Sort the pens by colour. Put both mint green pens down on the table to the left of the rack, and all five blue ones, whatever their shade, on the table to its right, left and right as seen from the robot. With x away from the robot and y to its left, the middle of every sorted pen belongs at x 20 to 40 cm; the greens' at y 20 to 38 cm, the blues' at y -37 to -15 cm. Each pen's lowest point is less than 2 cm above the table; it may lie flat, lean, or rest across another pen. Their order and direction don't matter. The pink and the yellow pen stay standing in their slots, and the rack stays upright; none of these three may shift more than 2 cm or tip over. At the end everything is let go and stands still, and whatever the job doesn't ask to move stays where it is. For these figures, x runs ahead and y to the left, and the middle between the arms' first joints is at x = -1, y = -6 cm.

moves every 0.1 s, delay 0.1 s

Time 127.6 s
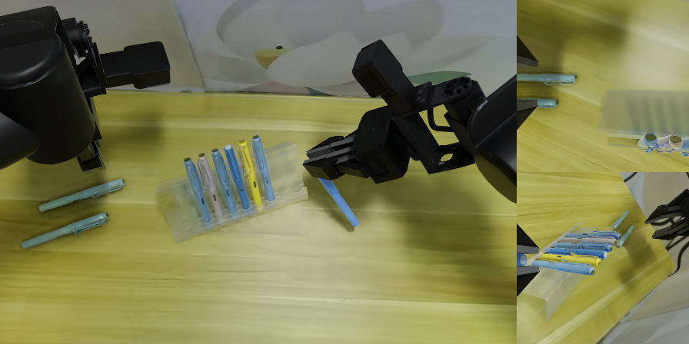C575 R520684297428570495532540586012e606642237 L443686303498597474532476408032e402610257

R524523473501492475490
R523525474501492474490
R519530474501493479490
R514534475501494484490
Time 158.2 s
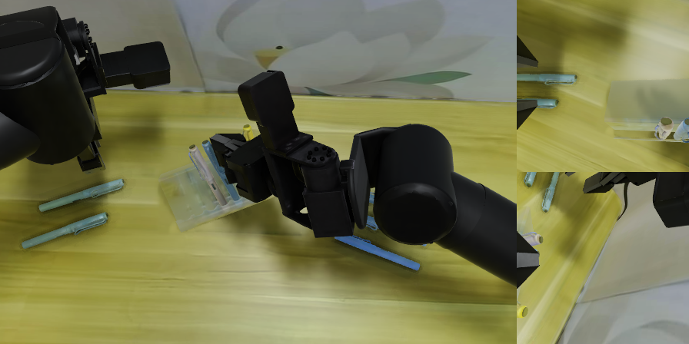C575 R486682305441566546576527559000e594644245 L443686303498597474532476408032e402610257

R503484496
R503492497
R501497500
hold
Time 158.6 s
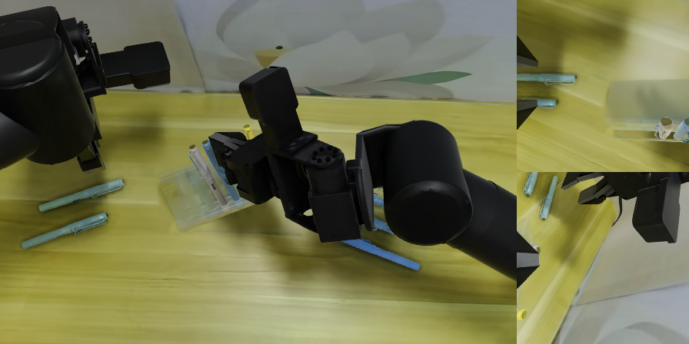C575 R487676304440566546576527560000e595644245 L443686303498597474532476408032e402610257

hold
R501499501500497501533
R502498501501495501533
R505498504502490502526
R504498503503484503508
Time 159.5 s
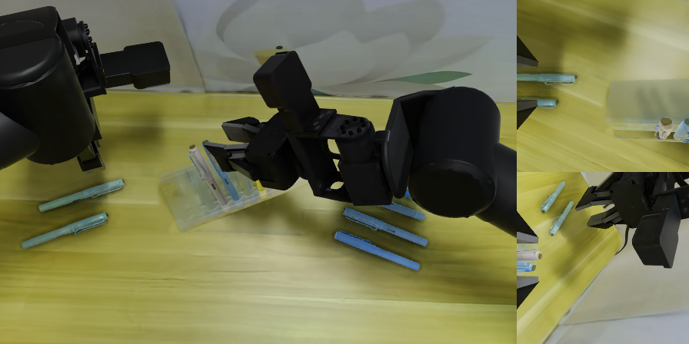C575 R488675305426560530554529579033e602637249 L443686303498597474532476408032e402610257

R502500502
R502500502
R501499501
hold
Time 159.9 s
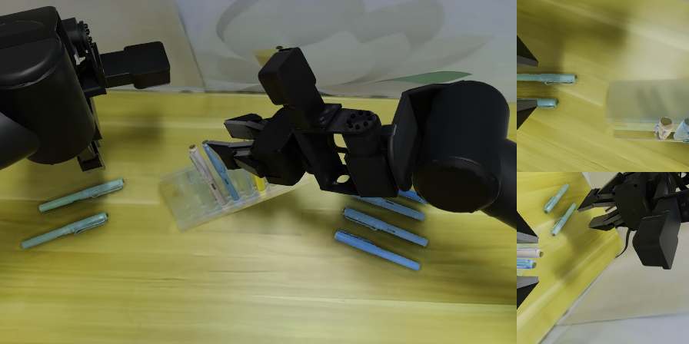C575 R489675305424559528552528581033e603636250 L443686303498597474532476408032e402610257

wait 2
R496505502500500500489
R493512503500500499489
R489519502500500499492
R487522501
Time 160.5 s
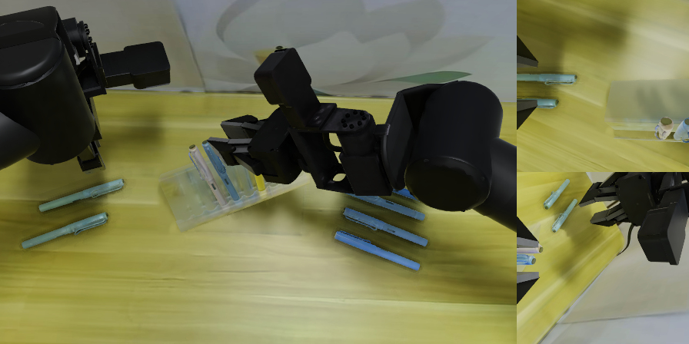C575 R488678307425560528552527581024e601636250 L443686303498597474532476408032e402610257

R490522498
R493519495
R496513496
R497509496
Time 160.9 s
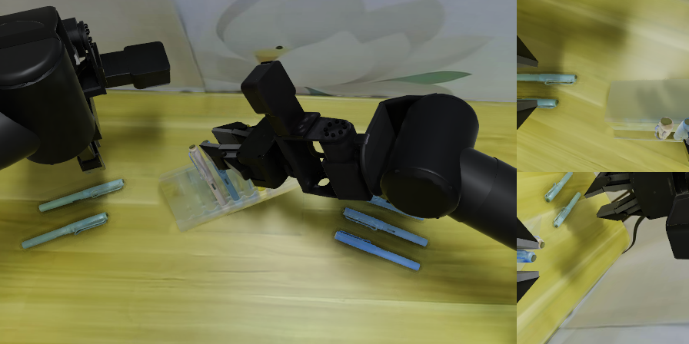C575 R484686307425560529553527581023e598639250 L443686303498597474532476408032e402610257

R496507497
R494508497
R495505497500500500478
R497502498500500499478
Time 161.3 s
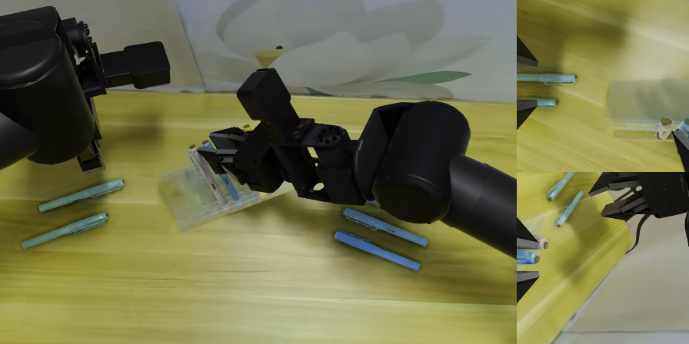C575 R483689306425560529553527581018e596640250 L443686303498597474532476408032e402610257

R498500499500500500488
R499500498500500500489
R499500499500500500489
hold
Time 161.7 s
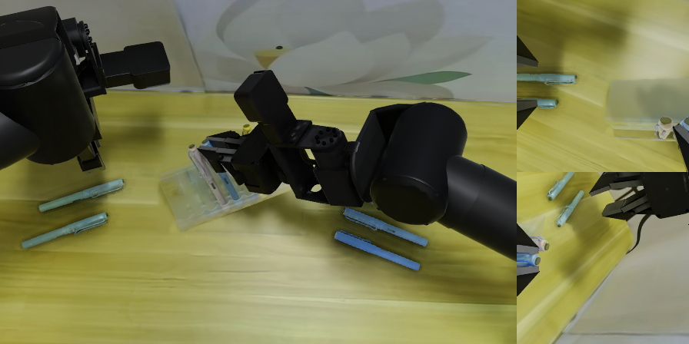C575 R483689306426560529553527581013e596640250 L443686303498597474532476408032e402610257

R499500497
R499499495
R498499492
R498500491
R498500491
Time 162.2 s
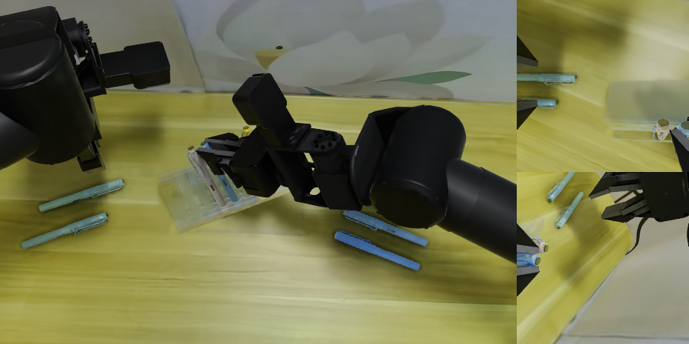C575 R482688305426560529553526581013e596640249 L443686303498597474532476408032e402610257

R498499493
R497495498
R496491502
R493479505e493500504
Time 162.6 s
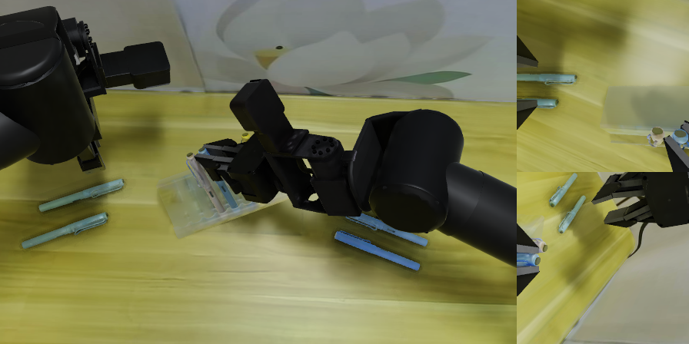C575 R482688303426561529553527580013e596641249 L443686303498597474532476408032e402610257

R492469506e492499506
R494470499
R500477493
R501488493
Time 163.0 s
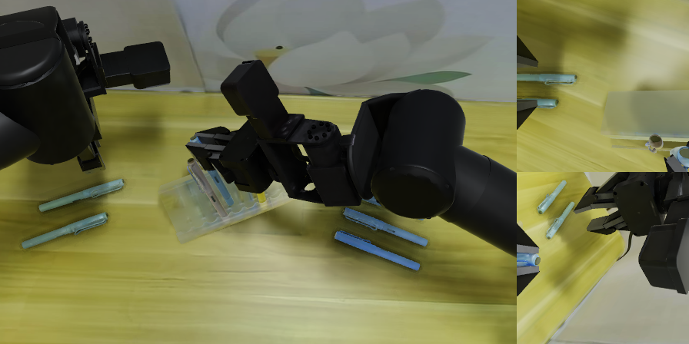C575 R480678303426561529553527580013e594640251 L443686303498597474532476408032e402610257

R501496498
hold
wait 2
R508499502
R516499504
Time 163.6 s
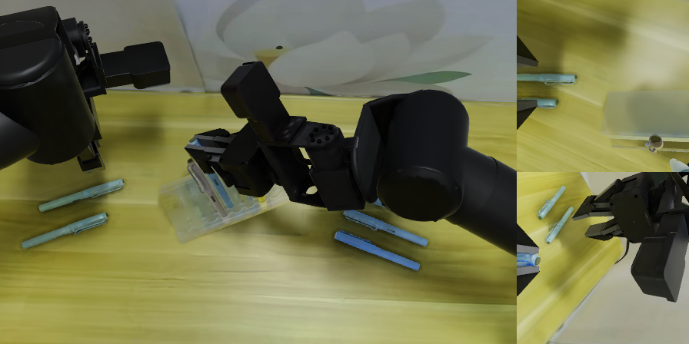C575 R481676302426560529553527581013e596639250 L443686303498597474532476408032e402610257

R536501506500499496490
R551502506500497492490
R561505509500495487490
R563506507500493484490
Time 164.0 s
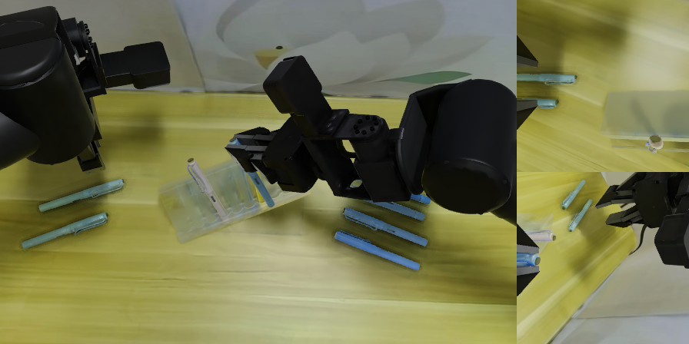C575 R497678303430567525552524582013e606634249 L443686303498597474532476408032e402610257

R563509506501493483490e524476502
R563512505501493482490e521479499
R562514503500493482490
R562515504500493482490
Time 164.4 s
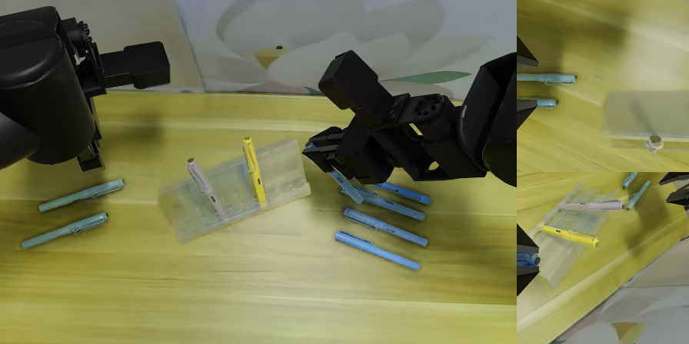C575 R523683303446583517547513587013e616624249 L443686303498597474532476408032e402610257

R563519501499493482490
R562521500499493482490
R559525500499493484490
R555527499499494486490
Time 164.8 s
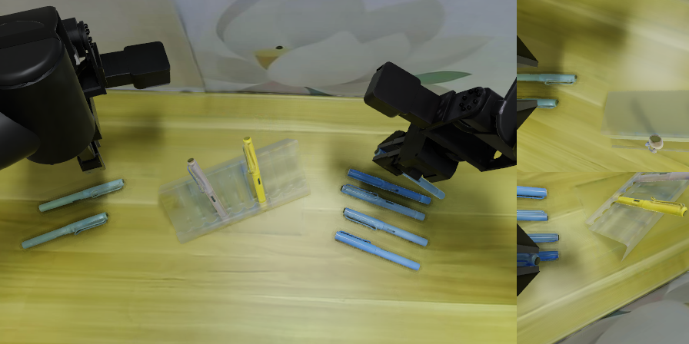C575 R548691303467594511540504592013e622615249 L443686303498597474532476408032e402610257

R542531500500497491490
R528532500500499496490
R512533499
R502534499
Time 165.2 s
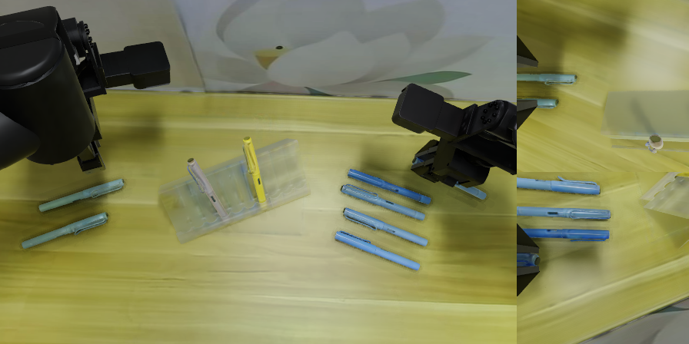C575 R563702303477597509536500593013e625613246 L443686303498597474532476408032e402610257

R496526499e491517500
R498519497e493514499
R498509497499500500521
R499502498499500500522
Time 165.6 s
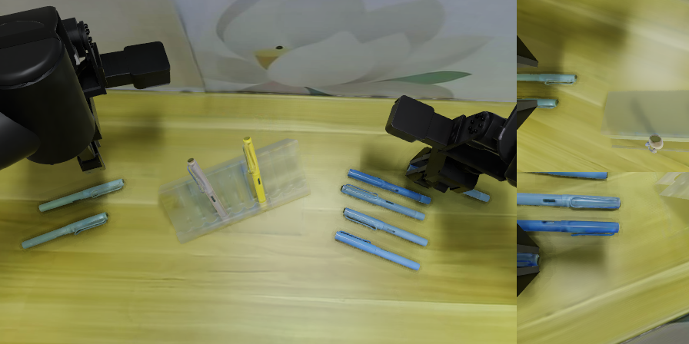C575 R562711303477597509536500593014e623617246 L443686303498597474532476408032e402610257

R499499500500500500518
R499500500500500500505
hold
hold
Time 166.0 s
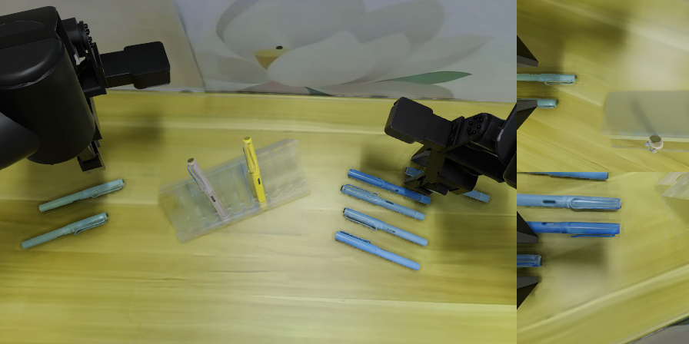C575 R562711303477597509536500593033e623618246 L443686303498597474532476408032e402610257

hold
hold
R501492500 L506500496500500500468
R504485499 L511501493500500499468
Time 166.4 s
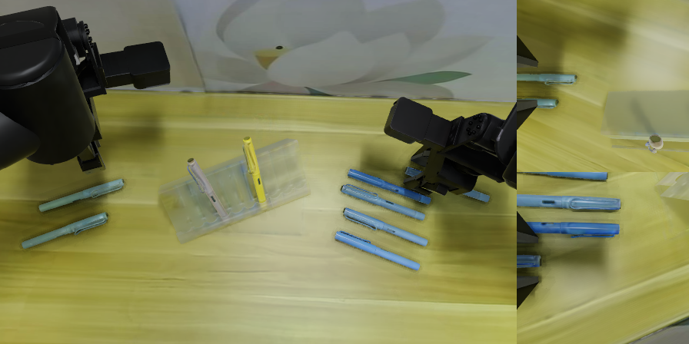C575 R562711302477597508536500593033e623617246 L443686302498597474532476408027e402611257

R509467501 L527503488502499494479
R511453502 L539504483504497489500
R510451507 L545504485504498487500
R508455508 L545505489504498487500
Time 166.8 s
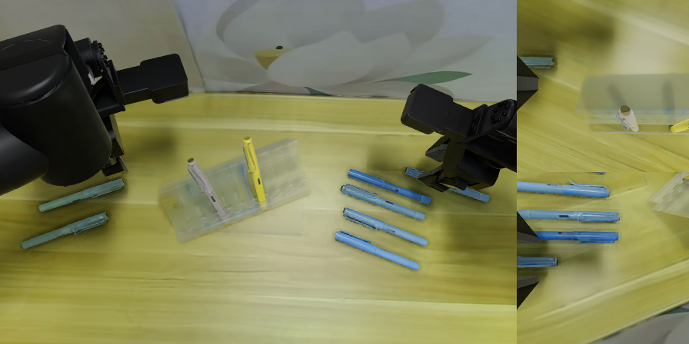C575 R565698302477597508536501593033e627611245 L454687297508597478532477408000e402616255

R506469506 L540503496503498490500
R504480506 L534502500502498493500
R502492502 L526501504501499496500
R501497502 L521501503
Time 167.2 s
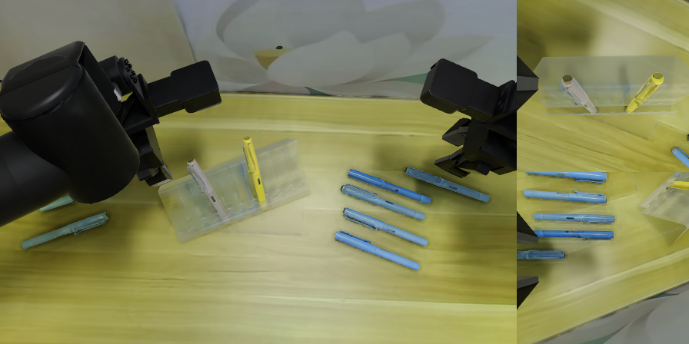C575 R567687304477597508536500593033e629606244 L468688296520596482532476408000e407624253

L514501504
L512500505
L510499506
L510499505
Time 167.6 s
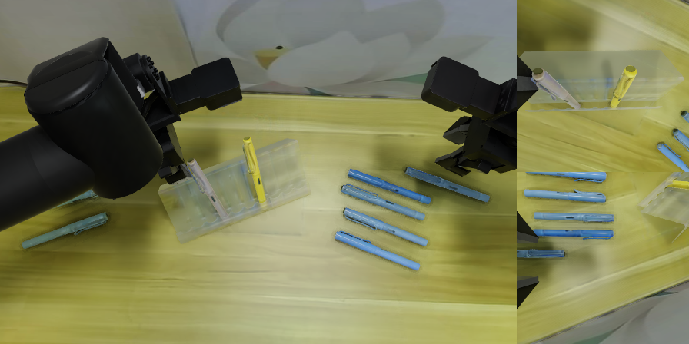C575 R567686304477597509536500593033e629606244 L474689297521596481532475409000e411626256

L508499505
L506500504
L503500503
L501500501
